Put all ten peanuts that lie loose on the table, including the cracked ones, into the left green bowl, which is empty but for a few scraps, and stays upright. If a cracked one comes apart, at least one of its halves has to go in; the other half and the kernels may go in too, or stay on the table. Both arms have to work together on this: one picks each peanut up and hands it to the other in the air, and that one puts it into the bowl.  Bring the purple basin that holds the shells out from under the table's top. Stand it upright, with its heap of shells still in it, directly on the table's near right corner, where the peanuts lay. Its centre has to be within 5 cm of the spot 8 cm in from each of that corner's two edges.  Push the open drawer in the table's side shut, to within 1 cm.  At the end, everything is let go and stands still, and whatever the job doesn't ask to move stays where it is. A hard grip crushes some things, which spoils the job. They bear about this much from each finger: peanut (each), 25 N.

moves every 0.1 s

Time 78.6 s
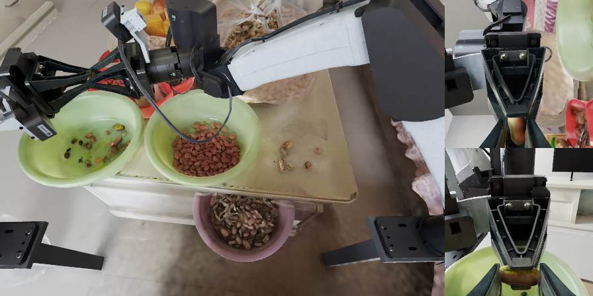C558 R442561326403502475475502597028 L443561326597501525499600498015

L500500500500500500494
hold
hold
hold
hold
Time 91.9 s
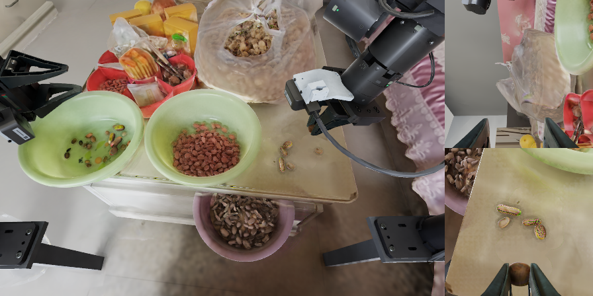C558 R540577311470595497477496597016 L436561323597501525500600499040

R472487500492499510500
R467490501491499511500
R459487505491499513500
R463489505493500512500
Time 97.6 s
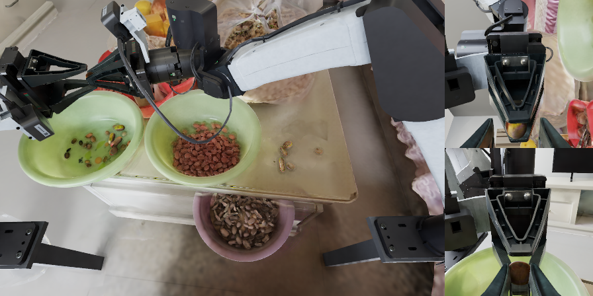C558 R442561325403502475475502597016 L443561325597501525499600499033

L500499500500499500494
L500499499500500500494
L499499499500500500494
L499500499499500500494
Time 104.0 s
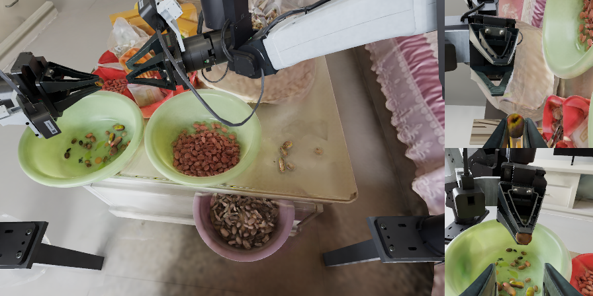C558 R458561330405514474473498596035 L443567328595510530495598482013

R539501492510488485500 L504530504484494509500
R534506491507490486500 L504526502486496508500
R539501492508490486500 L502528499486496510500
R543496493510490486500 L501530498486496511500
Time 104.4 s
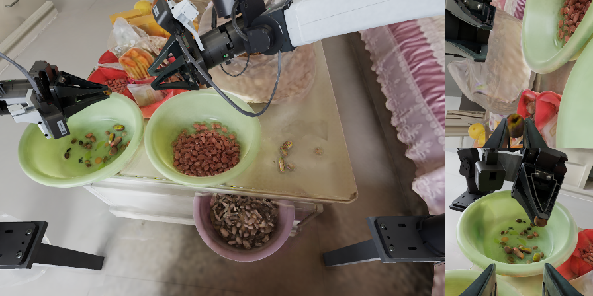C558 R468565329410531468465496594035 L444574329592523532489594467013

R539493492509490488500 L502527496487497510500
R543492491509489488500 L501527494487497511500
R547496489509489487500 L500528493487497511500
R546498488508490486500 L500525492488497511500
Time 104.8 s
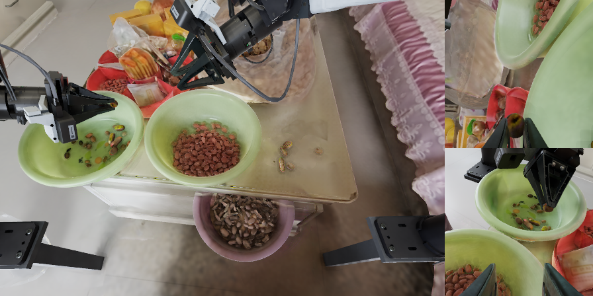C558 R480565329418546465457491590035 L444581328588536532481587454013

R549499488508490486500 L498526490488498512500
R551498488509491486500 L497526488488498512500
R551499488509491486500 L497525488489499512500
R553499488509491485500 L496524485489499513500
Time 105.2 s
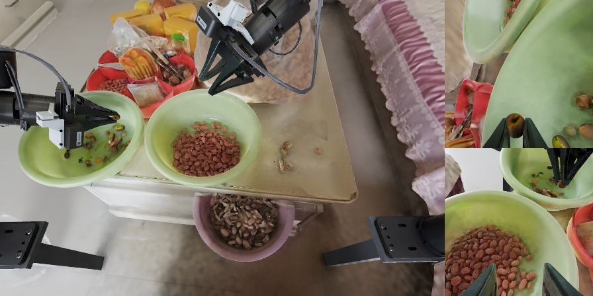C558 R493567328428559464448490585035 L442588325582549529474577442013

R553500488508491485500 L495523484489500513500
R554502488508491485500 L494523483489500513500
R540499490506493489500 L495517487492500510500
R541501488505493489500 L495517485492501510500
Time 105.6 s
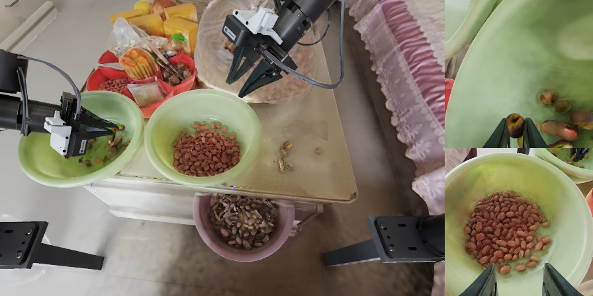C558 R505568327438571466441488580035 L440594322575561524467567434013

R545505486505493488500 L494516484492501511500
R553509485505493485500 L493517482491502512500
R543506487503495488500 L494514485493502510500
R542506487504495488500 L496509489496502506500
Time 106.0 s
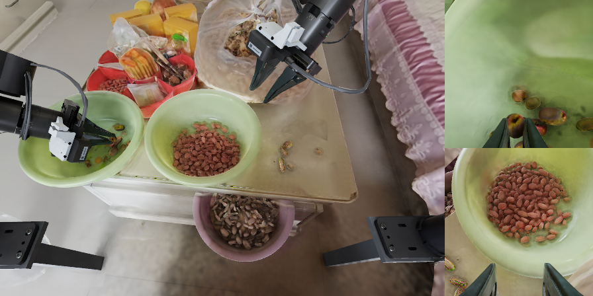C558 R517571325448579468436488576035 L438598318569570519461558429013

R544508486504494488500 L499505492498502503500
R551511485505494486500 L501503494500503502500
R541507488503495489500 L502501495500503501500
R541508488503494488500 L503501496500503501521
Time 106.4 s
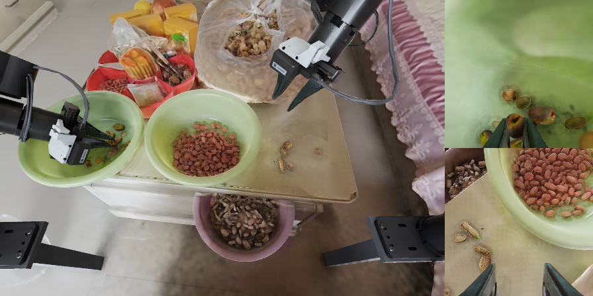C558 R528574324458586472431490572035 L438599317567572518459556428017

R542512487504494488500 L502500497500502500521
R549516485504494486500 L502499499501501500513
R540511487503495489500
R537512490504495489500 L503496503502501497508
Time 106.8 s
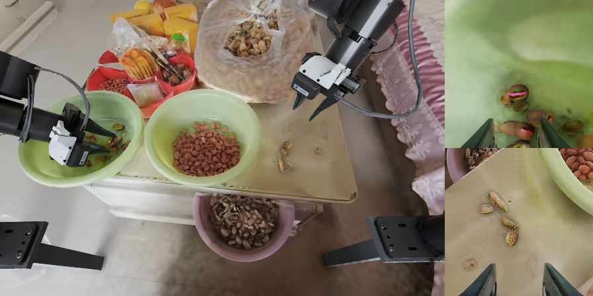C558 R540579322468592475427493568035 L438599316567572517458556429035

R537518489504494488500 L503493507504500495508
R543524487505494486500 L504490509505500492500
R534517490504495489500 L505491508504500493500
R527521494504496491500 L505488509506500490500
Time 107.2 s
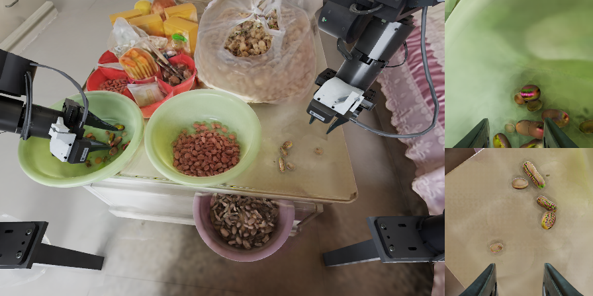C558 R550586319480596479423498564035 L440597319570568520460561432040

R522527495504496492500 L505485510507500488500
R522534493503496492500 L505482512508500486500
R518527495503497493500 L504486508506501488500
R510513499503498496500 L503483508507501487500
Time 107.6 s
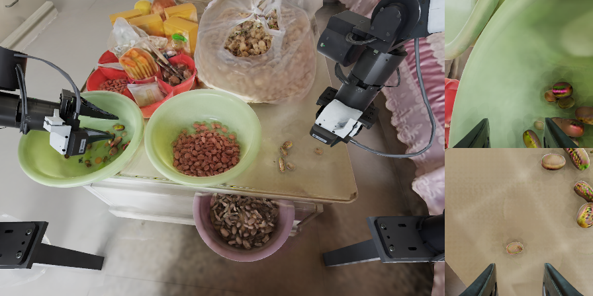C558 R555596317487598482421501561035 L441592323576559526466571438040

R505503500 L503481507508502486500
R504499498 L502481507508502486500
R505498494498499498500 L502485504506502488500
R506498492497499498500 L501486502505502490500
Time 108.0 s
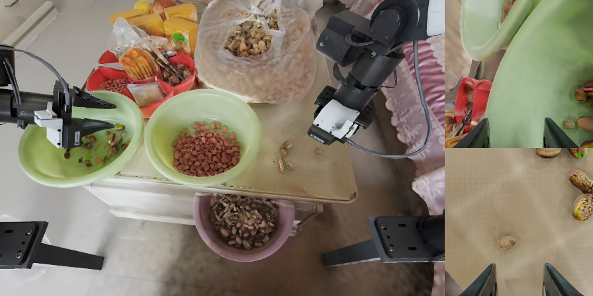C558 R555597319487598486420498560035 L442587326582549530473579445040

R506498491496500498500 L500488500504501491500
R505498491496500498500 L499489500504501491500
R505498492497500498500 L499490499504501492500
R503498495 L499491500503501492500
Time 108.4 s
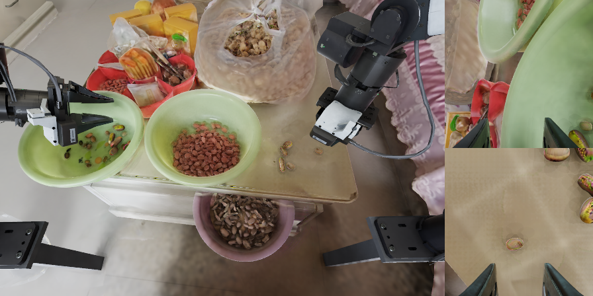C558 R556596318489598484420501560035 L442584327585542531477584450040

R502499497 L499491500503501492500
L498491500503501493500
L498495498501501494500
L498498497499501496500
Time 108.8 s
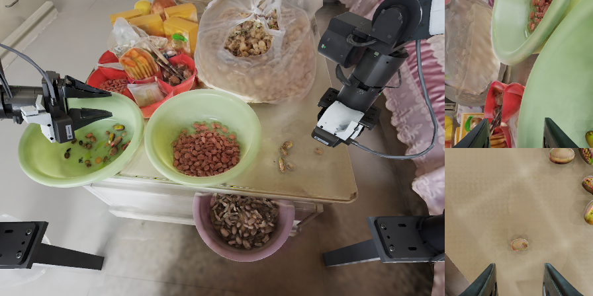C558 R556596317489598483420502560035 L442581328587536532480587455040

L498501496498500497500
L498503496498500498500
L497503497498499498500
L497503497497499498500
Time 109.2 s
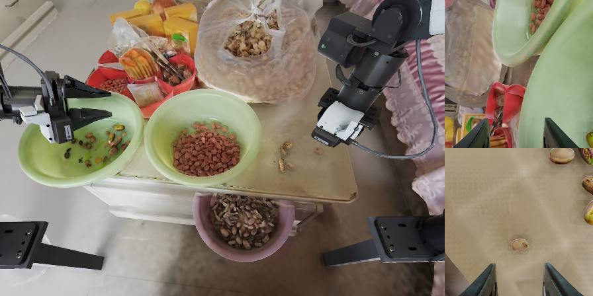C558 R556596317489598483420502560035 L442581328588536532481587454040

L498502497498500498500
hold
hold
hold
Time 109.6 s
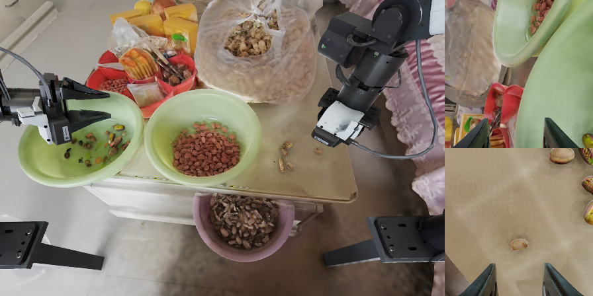C558 R556596317489598483420502560035 L442581327588534531483587454040

hold
hold
L499502500
R499504500500495500500 L499496502503500498500
R498507500500490500500 L498490503506501496500
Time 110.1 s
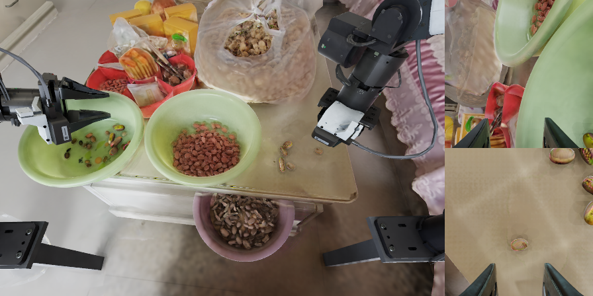C558 R556596317489598483419501559035 L441580327589533532484588454040

R498511499500486500500 L497480503511503492500
R498514499499484500500 L497473502515504490500
R498517498499487499500 L496468499518506489500
R498517496499491499500 L496466497520507489500
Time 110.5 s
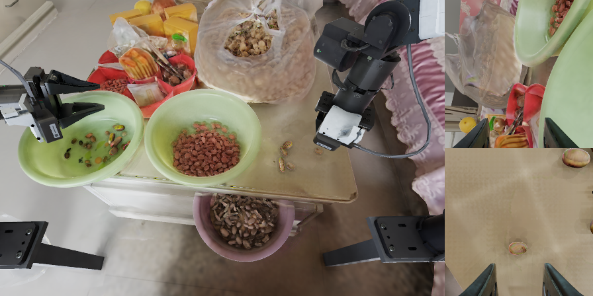C558 R556599317491598482413501549035 L439574328592521533491594466040

R498516496499495499500 L495464494522508490500
R498515497499497500500 L494465491523508491500
R498513498 L494467488523509493500
R498512498 L493469485524509494500
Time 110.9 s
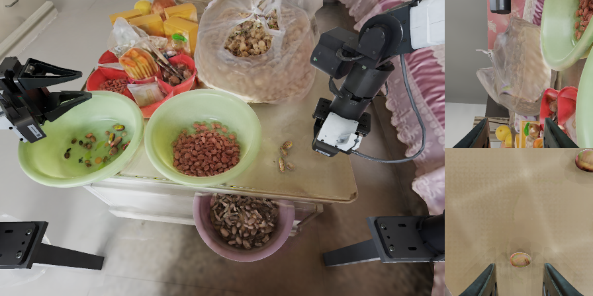C558 R556602317491598482411501547035 L437566326595506530498599486040

R498510498 L496477489518507496500
R498509498 L499485492511504498500
R498508497 L501491497506502499500
R498506497 L500496500
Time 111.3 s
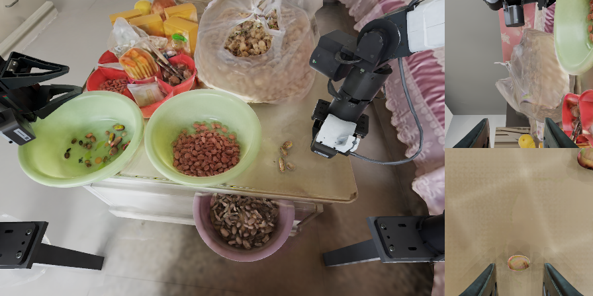C558 R556604317491598482411500546035 L436561323597501525500600498040

R498506496499499499495 L500498501
R499505496498499499495 L500499502
R499505496498499499494 L500500502
R500504498498500499494 L500501502
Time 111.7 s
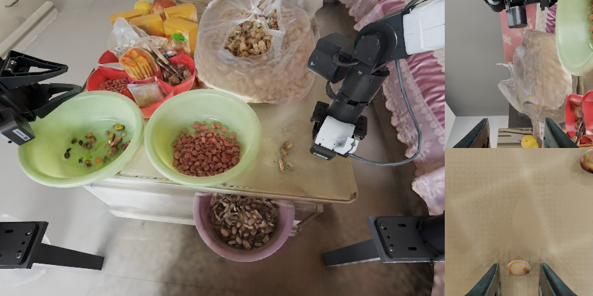C558 R556605316491598481411501546028 L436561323597500524500600499040

R500502499499500499494 L500501502
R499500499500500500494
R499500500500500500494
R500500500500500500494
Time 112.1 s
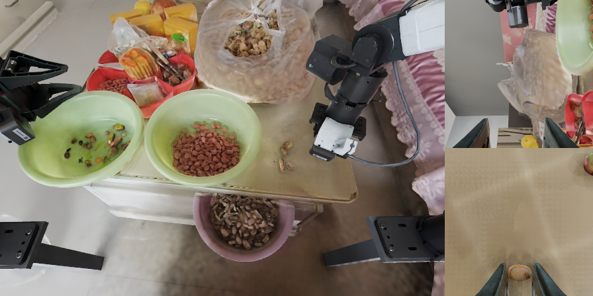C558 R555605316492598481411502545019 L436561323597500525500600499040

R500500500500500500494
R500499500500500500495
hold
hold
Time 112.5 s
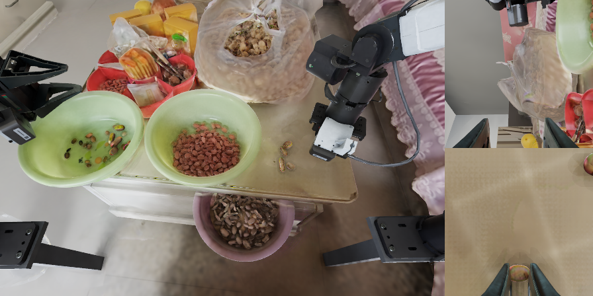C558 R555605316492598481411502545015 L436561323597500525500600499040

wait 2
R500493501
R500486501
R500478501
R500474503
R500473502
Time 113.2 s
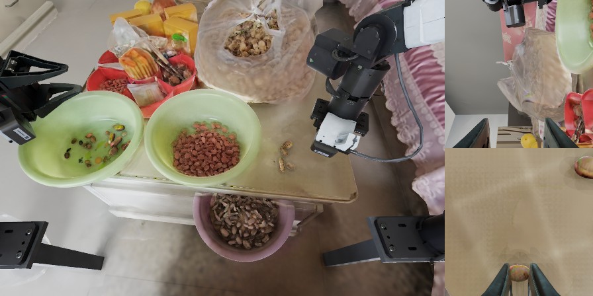C558 R555601316493598480411503545015 L436561323597500525500600499040

R501475501
R502478500
R502481501
R501481501
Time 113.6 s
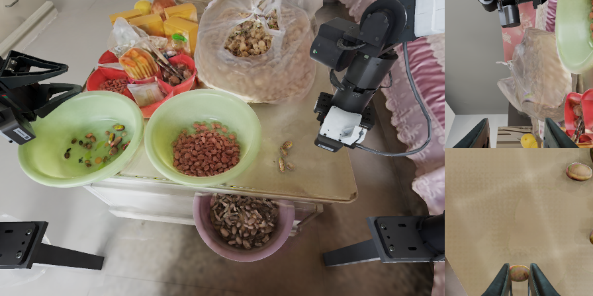C558 R555597316493598479411503545015 L436561323597500525500600499040

R500481502
R500481502
R501484502
R501487502
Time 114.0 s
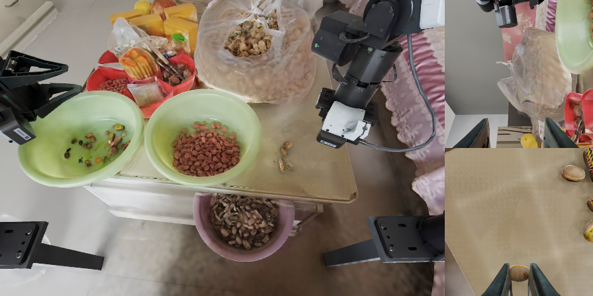C558 R555595316493598479411504545015 L436561323597500525500600499040

R501489502
R500490502
R499490503503500502500
R499490504503500502500
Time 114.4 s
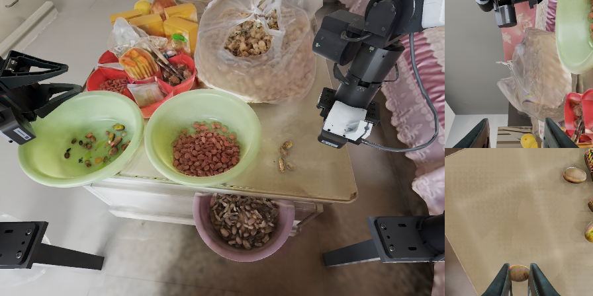C558 R556594316493597479411504545015 L436561323597500525500600499040

R499492503
R500495502
hold
hold
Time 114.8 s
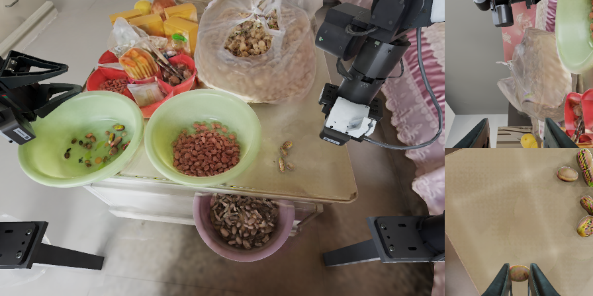C558 R555592316492598481411501545015 L436561323597500525500600499040

hold
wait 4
R496487501499501501500
R492473502498502503500
R481464504495504506500
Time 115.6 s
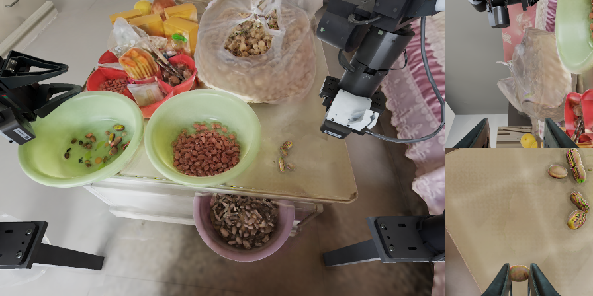C558 R554587318490598482411499545015 L436561323597500525500600499040

R474464501491506509500
R469469497487508510500
R476483493485507507500
R471490492484507507500
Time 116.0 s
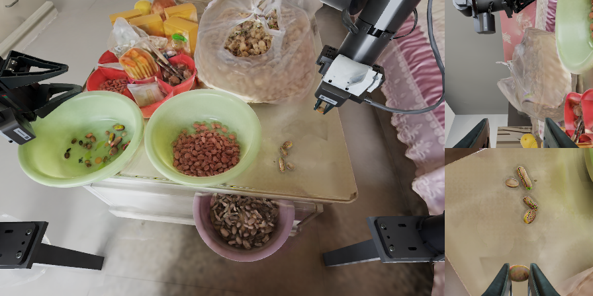C558 R546576321479596479414492550015 L436561323597500525500600499040

R465490493484508508500
R456487497484509510500
R462490496487507509500
R461492495486507510500
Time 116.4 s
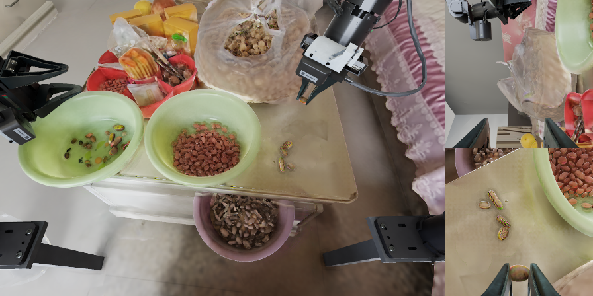C558 R536571323469591473418489556015 L436561323597500525500600499040

R458493495485508510500
R450492498484508511500
R457495498486507509500
R457496497486507510500
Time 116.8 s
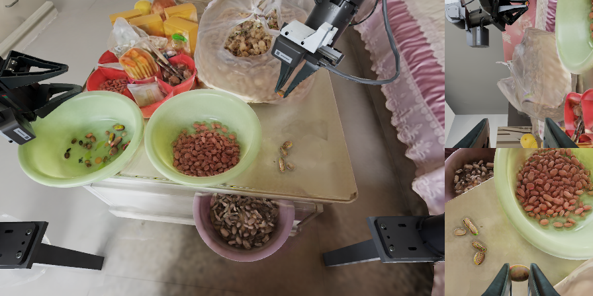C558 R525567324460585467423487562015 L436561323597500525500600499040

R455496498485508511500
R447494501485509513500
R454497501487507511500
R453498501487507512500
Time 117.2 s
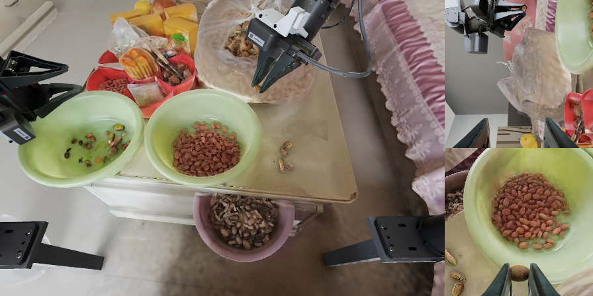C558 R514565325450578463428486568015 L436561323597500525500600499040

R451497502487508513500
R444496503486509515500
R455498502488506512500
R453497503488506513500
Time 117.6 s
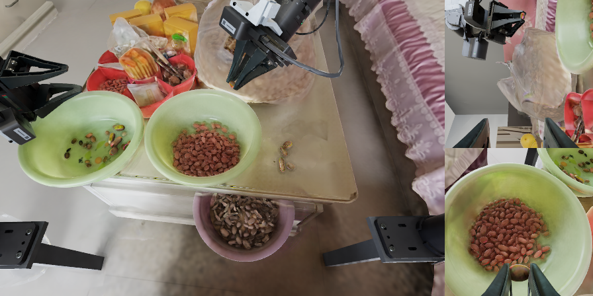C558 R503564325440570461435486575015 L436561323597500525500600499040

R450496504487507514500
R445496504486508515500
R441497503485508517500
R439496503485509518500
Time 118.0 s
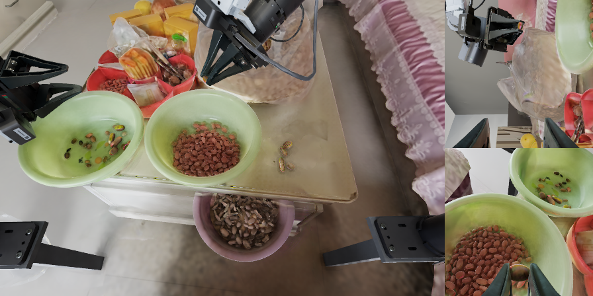C558 R490562327429558461444486582015 L436561323597500525500600499040

R444498503485508517500
R445500502484508517500
R443501503484508518500
R450502502486507517500
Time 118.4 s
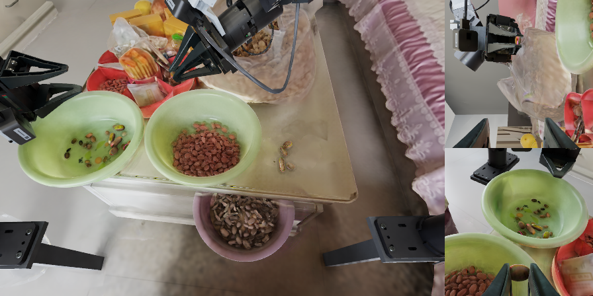C558 R476561328418543463455489589015 L436561323597500525500600499040

R448500501486507518500
R447497500486507520500
R455496500488506518500
R454497498487507519500
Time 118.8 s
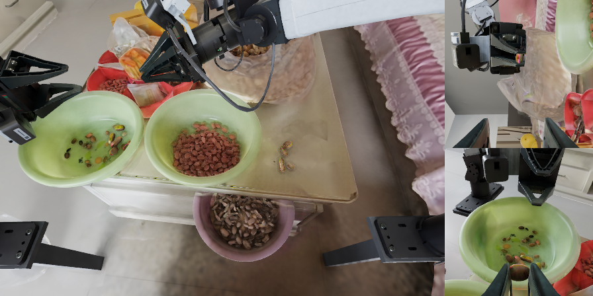C558 R463561328410527466463495593015 L436561323597500525500600499040

R453496498487509520500
R462497499490508517500
R464499496491507515500
R468497497493506513500
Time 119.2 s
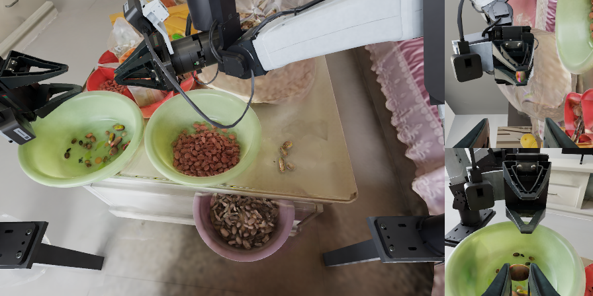C558 R453562327406514470470501595015 L436561323597500525500600499040

R469496497495506512500
R475496497497505510500
R479495497499503508500 L504500501
R481495498500502507500 L508500502
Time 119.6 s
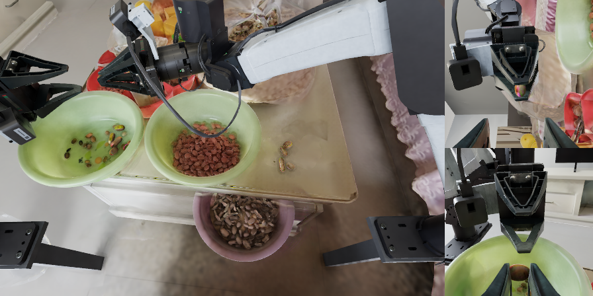C558 R446561326404507473474504596015 L436561323597500525500600499040

R484498499501502506500 L508499503
R489503498500501505500 L508498504
R492506497500500504500 L508496506
R493506497500500504500 L509496506
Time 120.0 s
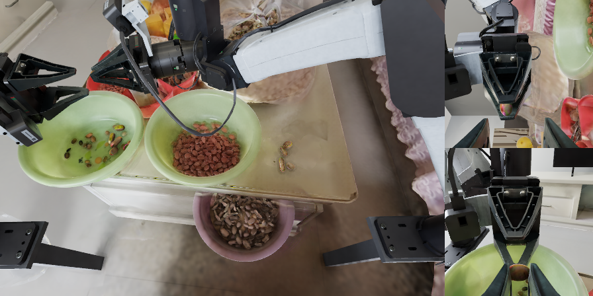C558 R444560326403505474475504597015 L439562323597501524500600496040

R493505497501500504500 L509495507
R494504497501500504500 L509493508503499500500
R495503497501500503500 L510491508504499500500
R496500498501500503500 L507491507504499500500
